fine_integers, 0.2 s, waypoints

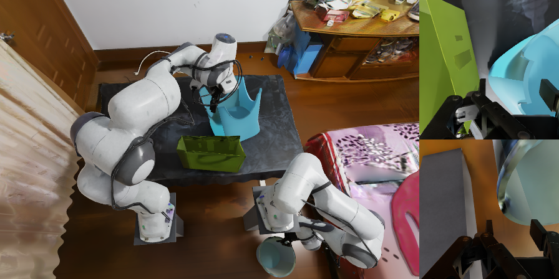R -164 -412 311, -3 57 -82, -98 15 14, 50. L 387 -26 1054, -5 9 -100, 94 -34 -8, 68. Camera -197 42 1842, 46 -3 -89, -7 -100 0
-16376,-41184,31058,-17160,20782,6798,5028,38748,-2557,105390,-24947,-17425,-141,6837

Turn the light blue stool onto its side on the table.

-16380,-41186,31057,-17162,20790,6803,5052,40637,-4129,105088,-24972,-16713,707,6836
